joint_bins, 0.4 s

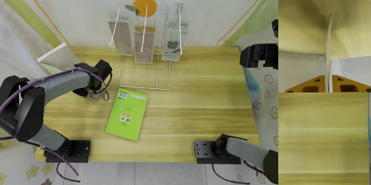R joints -12 76 98 -84 -6 -10, 271 -369 317, 48 1 -88, 0 -100 -1, 93. L joints -29 101 56 -53 -43 79, 282 305 59, 24 65 -72, -93 36 1, 2. Camera 3 0 749, 33 2 -94, 1 -100 -2

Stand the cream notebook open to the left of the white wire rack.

128 128 128 128 128 128 220 128 125 131 122 128 128 117
